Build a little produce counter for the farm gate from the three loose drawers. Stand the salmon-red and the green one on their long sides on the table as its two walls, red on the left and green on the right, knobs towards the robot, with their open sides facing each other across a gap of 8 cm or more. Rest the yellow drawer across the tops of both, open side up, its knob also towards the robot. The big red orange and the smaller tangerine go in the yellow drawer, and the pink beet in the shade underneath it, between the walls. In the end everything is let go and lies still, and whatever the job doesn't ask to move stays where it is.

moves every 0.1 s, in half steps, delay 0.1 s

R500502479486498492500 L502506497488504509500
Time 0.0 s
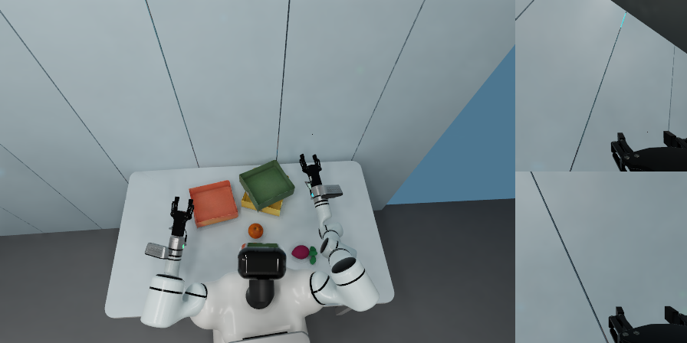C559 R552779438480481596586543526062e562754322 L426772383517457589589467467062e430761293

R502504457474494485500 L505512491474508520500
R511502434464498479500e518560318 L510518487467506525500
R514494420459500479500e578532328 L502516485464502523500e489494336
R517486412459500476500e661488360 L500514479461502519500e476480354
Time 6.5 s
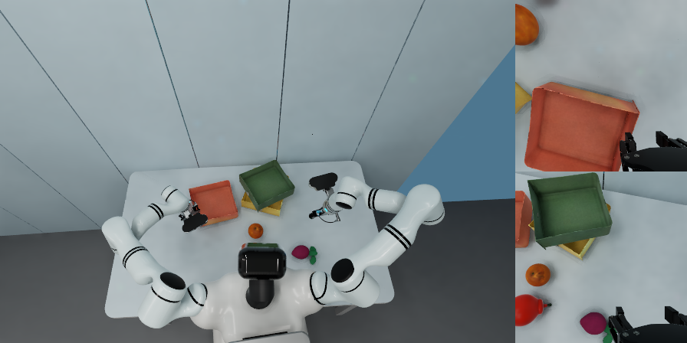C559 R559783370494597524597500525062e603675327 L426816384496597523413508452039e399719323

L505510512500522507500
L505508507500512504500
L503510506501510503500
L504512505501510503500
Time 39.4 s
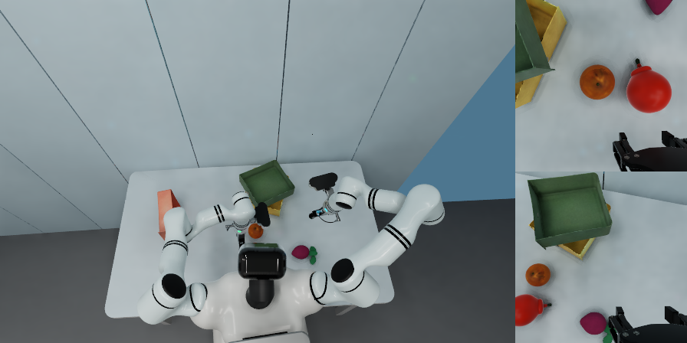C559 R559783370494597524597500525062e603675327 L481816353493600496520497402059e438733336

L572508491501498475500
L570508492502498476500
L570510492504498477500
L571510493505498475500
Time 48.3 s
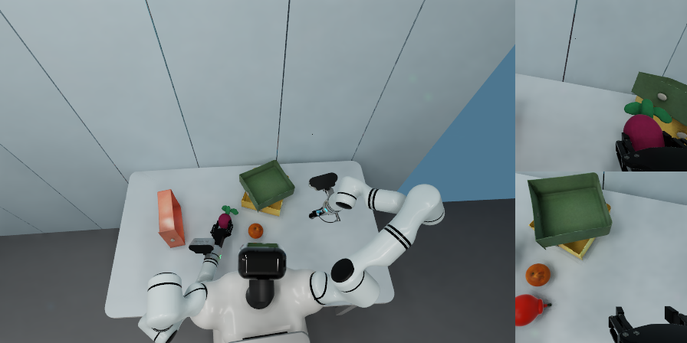C559 R559783370494597524597500525062e603675327 L459824380514536592596472496050e427760267

L438516508480466495490
L441518505475466495490
L444520504475464492490
L439524501470464496490e479508543
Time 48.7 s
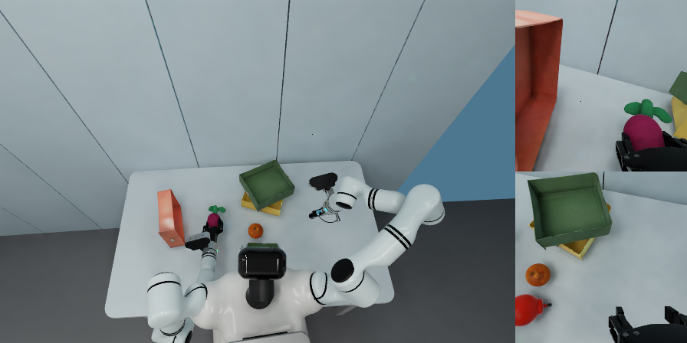C559 R559783370494597524597500525062e603675327 L447827381494548588594474520050e437761264

L443526499467466497490e476510558
L447522499468470500490
L453514505474474505490
L466510506481480505490
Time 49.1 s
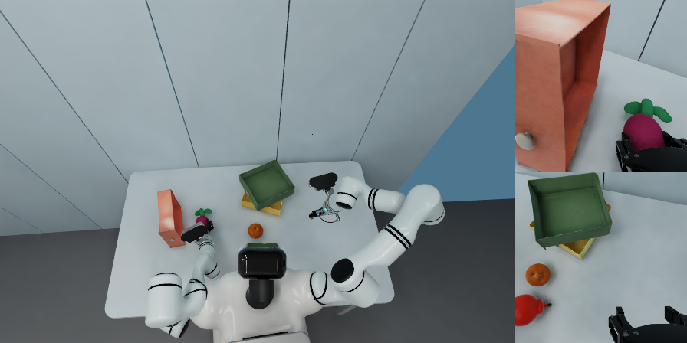C559 R559783370494597524597500525062e603675327 L433832380475566571587483546050e434763274

L476508505485484505490e493500556
L486504504492492502490e483498541
L491504507496496502490
L489512503496494502490
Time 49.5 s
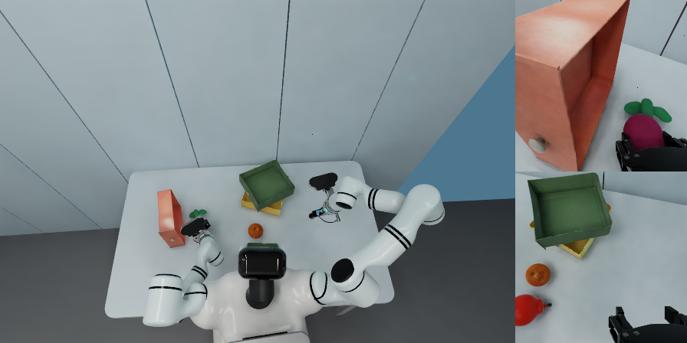C559 R559783370494597524597500525062e603675327 L429834381467571562583490556050e433763283

L490514501496496502490e486496531
L496508502497498501490e476492533
L489506503495498504490
L491506504
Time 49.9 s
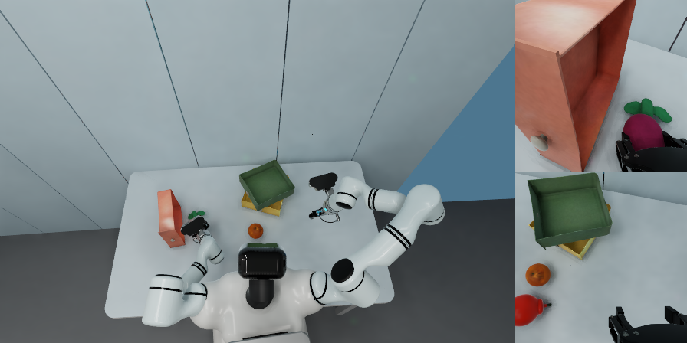C559 R559783370494597524597500525062e603675327 L427837381464572559581492558050e430762288

L496508502497496501490
L497508501e484490532
L502504501500498500514e474488533
L494498506501500503513
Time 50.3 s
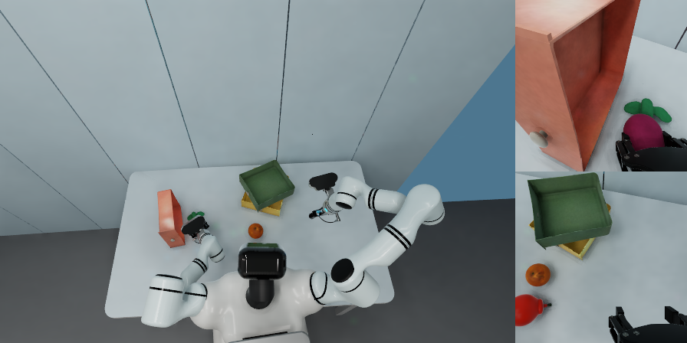C559 R559783370494597524597500525062e603675327 L427839381463573557579493560050e429761292

L496500502499500502511
hold
hold
hold
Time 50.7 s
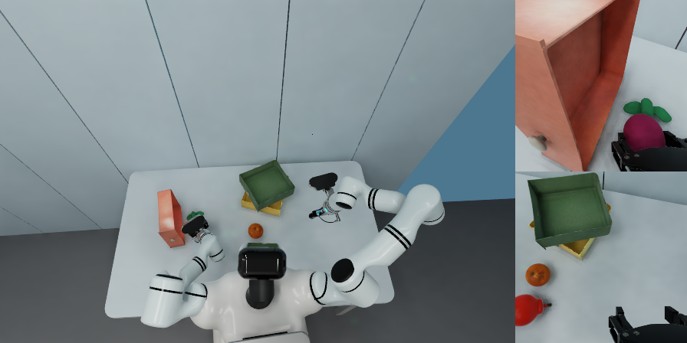C559 R559783370494597524597500525062e603675327 L426839381462573557580494560061e427761294

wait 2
L506472494
L511446485
L527440486500508500500
L538446490500518500500e466488503
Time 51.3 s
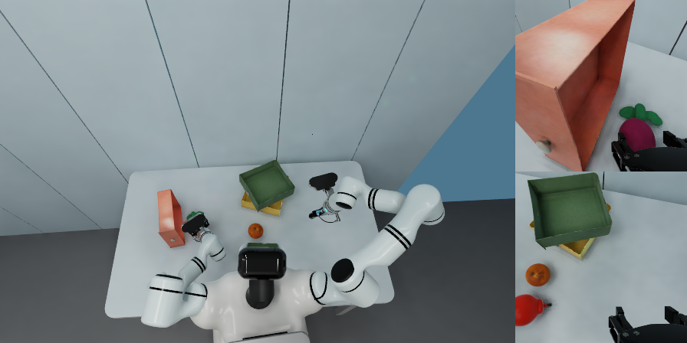C559 R559783370494597524597500525062e603675327 L428831380463573558581495559061e426760293

L552458507503528499500e459484515
L553468520503534502500
L560474524502538501500
L565476524502538501500
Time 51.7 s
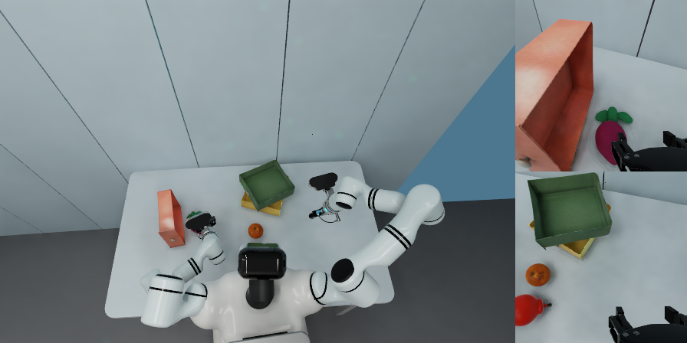C559 R559783370494597524597500525062e603675327 L439823382475572565591494541061e419758295

L564476526502538501500
L565476527503540499500
L564474526504538500500
L561472522504538500500
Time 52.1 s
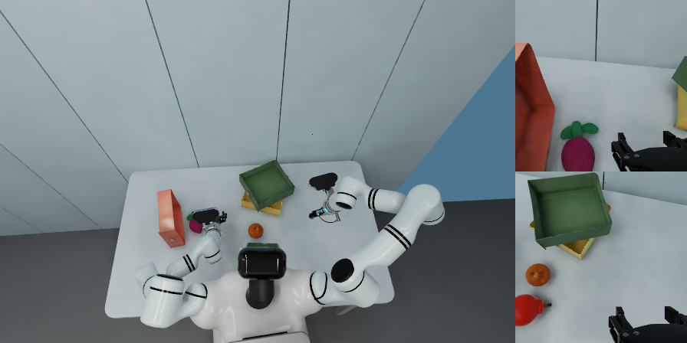C559 R559783370494597524597500525062e603675327 L452819387494571570599495514061e414754299

L564470521505538499478
L560468521504538500478
L562466517506538501486
L562460517507536500500
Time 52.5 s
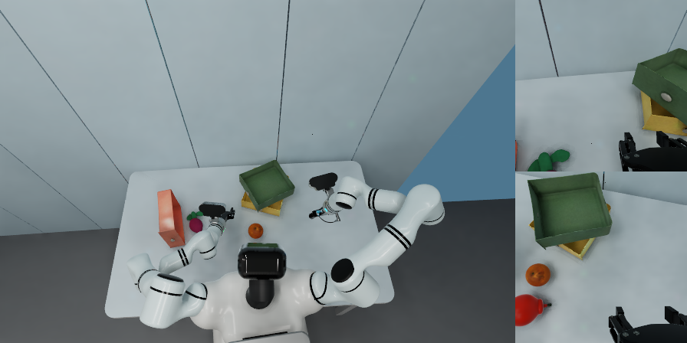C559 R559783370494597524597500525062e603675327 L465813391513569571599495487040e409749305

L561462515507536500500
L560462516506536501500
L563466516506538501500
L564470517506540501500e492456542
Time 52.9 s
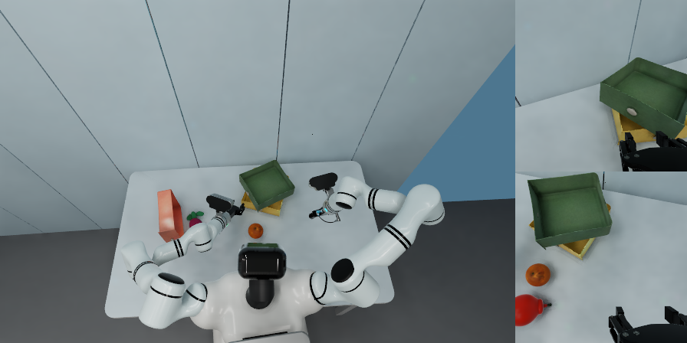C559 R559783370494597524597500525062e603675327 L478805394532566569592496461040e405741313

L564478514504540500500e498452547
L564482514503538499500
L564490514503540499500
L565492515502540497500
